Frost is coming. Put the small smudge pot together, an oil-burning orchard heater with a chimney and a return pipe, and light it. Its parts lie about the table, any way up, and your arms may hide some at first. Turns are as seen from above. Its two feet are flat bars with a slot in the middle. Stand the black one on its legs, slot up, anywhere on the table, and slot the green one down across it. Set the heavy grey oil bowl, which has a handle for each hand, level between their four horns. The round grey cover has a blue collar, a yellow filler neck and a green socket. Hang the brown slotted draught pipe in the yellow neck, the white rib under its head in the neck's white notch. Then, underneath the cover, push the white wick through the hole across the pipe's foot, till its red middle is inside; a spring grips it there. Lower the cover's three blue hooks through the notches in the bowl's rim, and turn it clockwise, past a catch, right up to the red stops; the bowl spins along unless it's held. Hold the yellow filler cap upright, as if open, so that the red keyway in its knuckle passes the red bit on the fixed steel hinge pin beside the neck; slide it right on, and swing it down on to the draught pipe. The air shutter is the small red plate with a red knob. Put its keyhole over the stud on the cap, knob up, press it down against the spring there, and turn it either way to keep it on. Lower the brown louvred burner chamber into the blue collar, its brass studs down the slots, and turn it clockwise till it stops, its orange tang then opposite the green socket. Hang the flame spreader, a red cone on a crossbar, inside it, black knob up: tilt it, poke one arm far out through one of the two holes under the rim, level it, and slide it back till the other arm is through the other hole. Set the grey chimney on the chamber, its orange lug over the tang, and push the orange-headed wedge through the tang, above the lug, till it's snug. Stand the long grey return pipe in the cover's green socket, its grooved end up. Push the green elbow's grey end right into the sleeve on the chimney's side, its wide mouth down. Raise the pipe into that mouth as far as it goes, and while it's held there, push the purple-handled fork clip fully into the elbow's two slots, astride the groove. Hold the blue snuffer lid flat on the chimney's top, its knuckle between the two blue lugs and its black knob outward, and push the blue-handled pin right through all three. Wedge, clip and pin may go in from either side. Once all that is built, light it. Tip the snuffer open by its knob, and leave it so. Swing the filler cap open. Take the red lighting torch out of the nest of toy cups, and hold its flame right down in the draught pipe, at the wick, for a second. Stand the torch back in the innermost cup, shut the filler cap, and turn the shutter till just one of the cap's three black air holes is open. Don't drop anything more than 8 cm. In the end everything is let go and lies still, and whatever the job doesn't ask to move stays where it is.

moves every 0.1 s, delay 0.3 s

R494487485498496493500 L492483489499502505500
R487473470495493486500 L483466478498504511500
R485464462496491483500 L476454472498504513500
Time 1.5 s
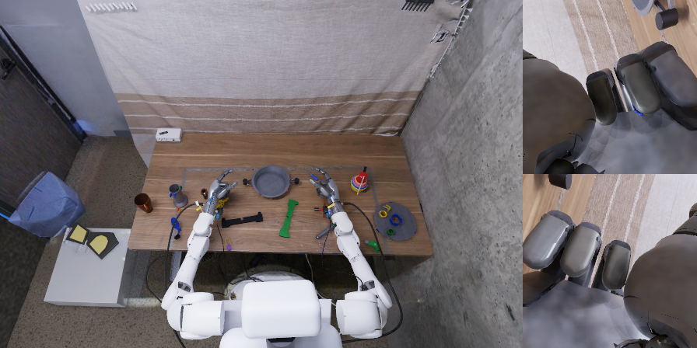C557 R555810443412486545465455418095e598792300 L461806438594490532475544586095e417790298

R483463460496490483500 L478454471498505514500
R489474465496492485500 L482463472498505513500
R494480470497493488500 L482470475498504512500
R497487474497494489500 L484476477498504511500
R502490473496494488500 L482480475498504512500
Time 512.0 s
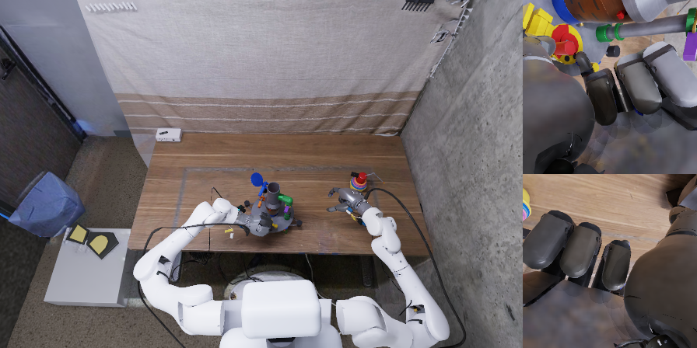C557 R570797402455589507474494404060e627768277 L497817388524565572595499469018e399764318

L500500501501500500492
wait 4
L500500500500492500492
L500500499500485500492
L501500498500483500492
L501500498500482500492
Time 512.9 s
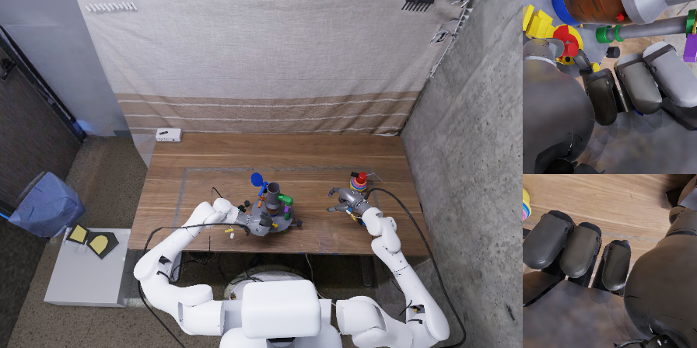C557 R570797402455589507474494404060e627768277 L497817389522565573596499472011e399765317

L501500498500482500492
L501500498500483499492e505515486
L501500498500483499492e505513487
L501500498500482500492
L501500498500482500492
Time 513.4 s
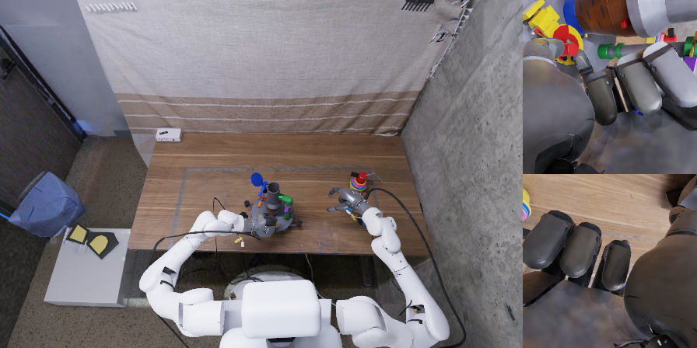C557 R570797402455589507474494404060e627768277 L498817388499565576600499502010e403774310

L502500499500483500493
L502500499500483500493
L502500499500482500493
L503501498500482500493
L503501498500483500493
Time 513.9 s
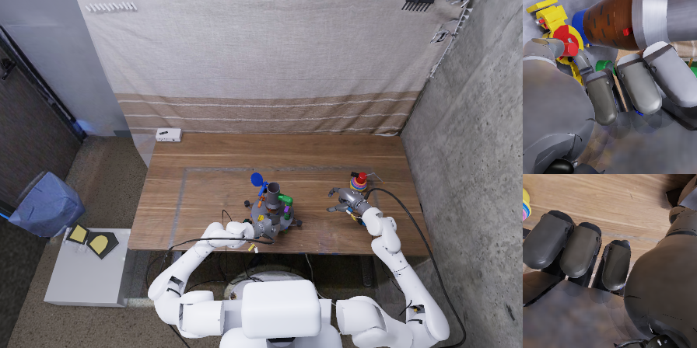C557 R570797402455589507474494404060e627768277 L499817387475565572594499533010e409783305

L503501498500483500493
L504501498500483500493
L503501499500490500493
L502501499
hold
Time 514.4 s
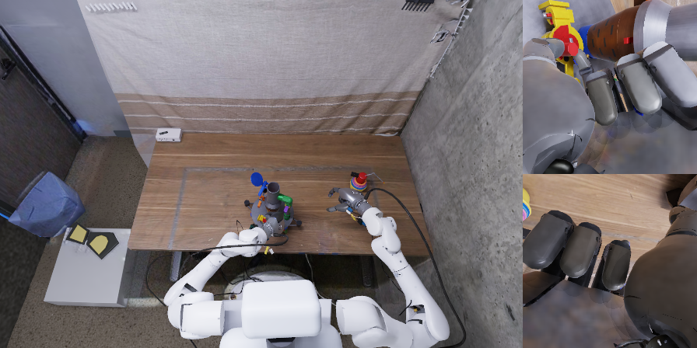C557 R570797402455589507474494404060e627768277 L500817387454565560579499562010e421791301

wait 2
L500501500500505500493
L499501500500510500493
L497500500500511500493
L497500500500511500493
L498500500500507500521
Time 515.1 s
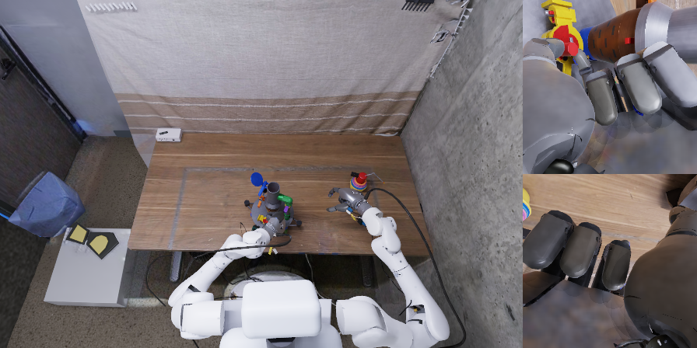C557 R570797402455589507474494404060e627768277 L501817387453565560578499563010e423793300

L499499500500503500521
L499500500499501500512
hold
L498499502
L499499502
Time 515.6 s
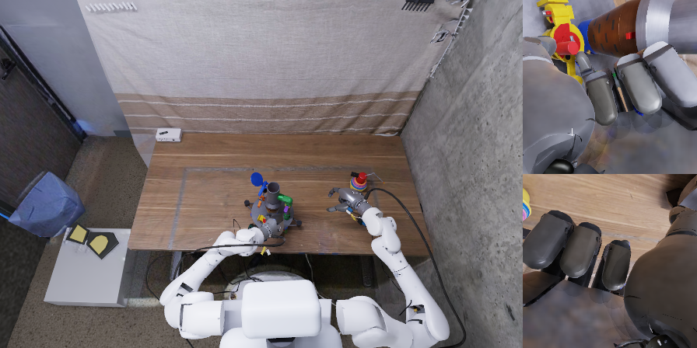C557 R570797402455589507474494404060e627768277 L500817386461565565585499553024e417790301

hold
hold
hold
hold
hold
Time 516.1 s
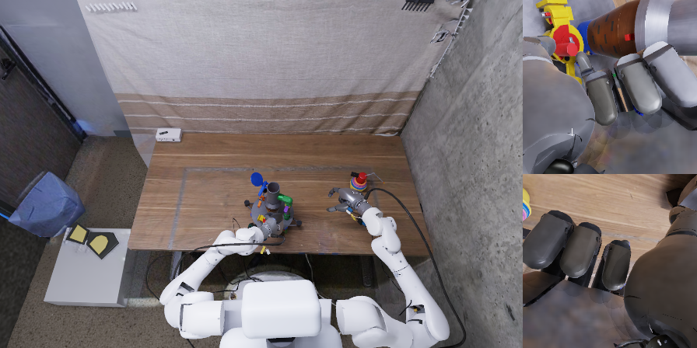C557 R570797402455589507474494404060e627768277 L500817387461565565585499553025e417789301

L505490490500499500507
L509480481499499499507
L509474480495498492515
L499475486492495487512
L488477495491491486513
L485481498490491486509
L482484502490490486512
L479486504491490487509
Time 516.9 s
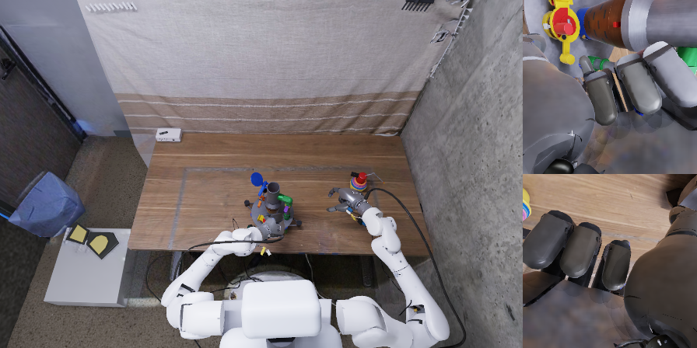C557 R570797402455589507474494404060e627768277 L501807379466575556582494557044e418790300

L478488505491489487500
L478489506491489487500
L477490507491488486500e489497485
L476490508491488486500e490497485
L474492508491488487500
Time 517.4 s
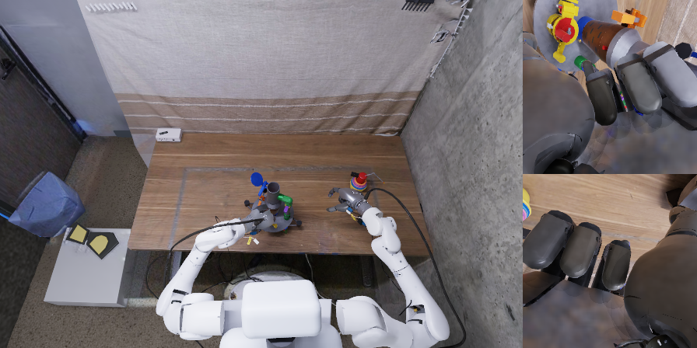C557 R570797402455589507474494404060e627768277 L493799380480590538569486571057e414789295

L474493508492487487500
L474494509492486487500
L474495508492486487500
L472496509493486487500
L472498509493486488500
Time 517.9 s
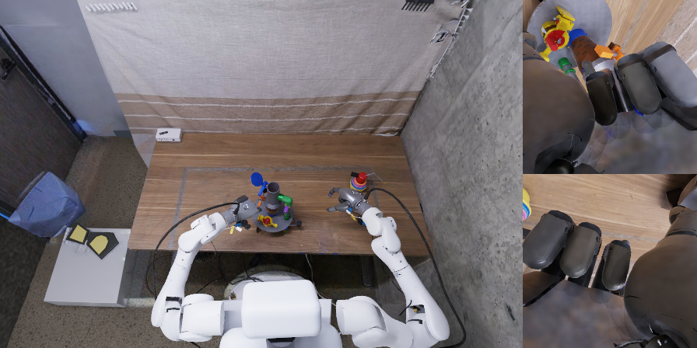C557 R570797402455589507474494404060e627768277 L482793383497598522549482586057e412789288

L471500510493486488500e500502485
L470501510493486487500e501501485
L468503510493485488500
L468504510493484488500
L468505509493485488500
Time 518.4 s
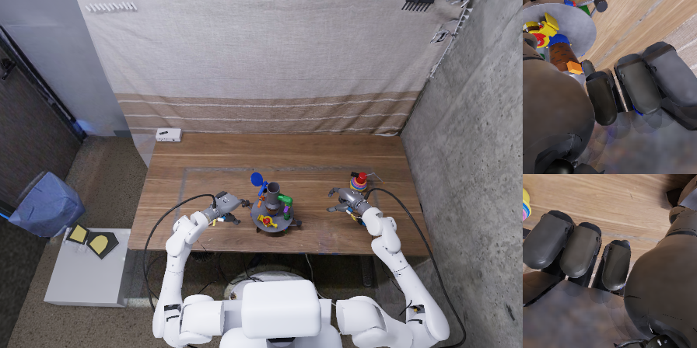C557 R570797402455589507474494404060e627768277 L468791388516598512523485596057e413791281

L467507509493485489500
L468508509494485490500
L474508507495487491500
L479507505496490493500
L488504503498495496500e498499495
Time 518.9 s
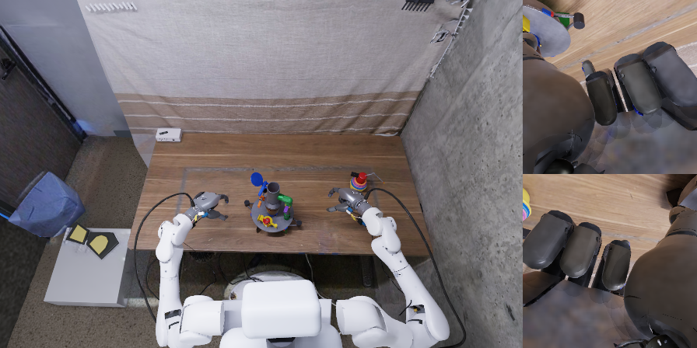C557 R570797402455589507474494404060e627768277 L452793393533594507495494600057e416793276

L490503502498496497500e498499496
L489505502498495497500
L489505502498495497500
L491505502498495497500
L492504502498496498500
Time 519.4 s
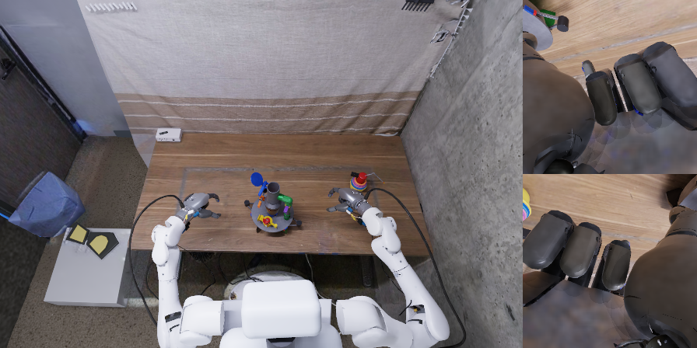C557 R570797402455589507474494404060e627768277 L444795395541591508482500598057e418794274

L492504502499496498500
L492503502499496498500
L492503501498497498500
L495503501
L498501501
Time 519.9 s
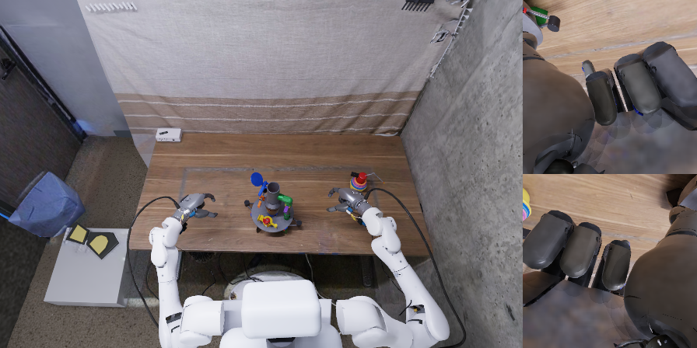C557 R570797402455589507474494404060e627768277 L439796396544589509475503597057e419794273

hold
hold
hold
hold
hold
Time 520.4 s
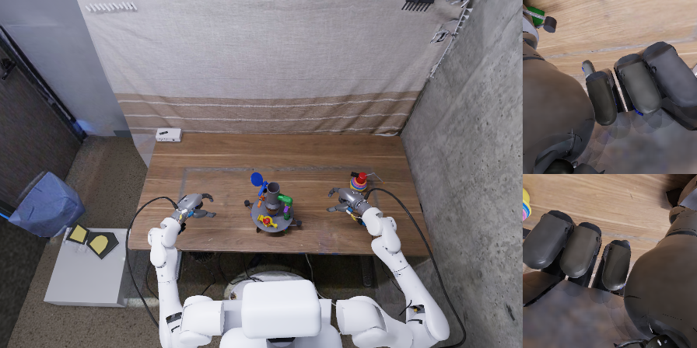C557 R570797402455589507474494404060e627768277 L438797396545589508473505596057e419794273

hold
hold
hold
hold
hold
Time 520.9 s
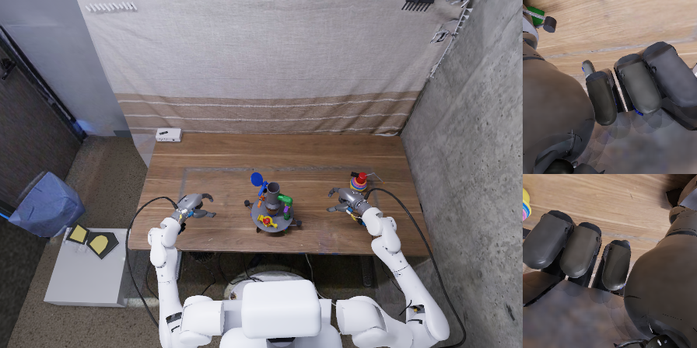C557 R570797402455589507474494404060e627768277 L438797396545589508473505596057e419794273

hold
hold
hold
hold
hold
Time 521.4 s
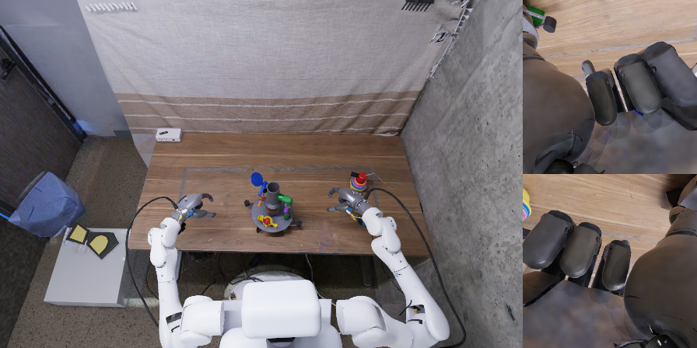C557 R570797402455589507474494404060e627768277 L438797396545589508473505596057e419794273

done
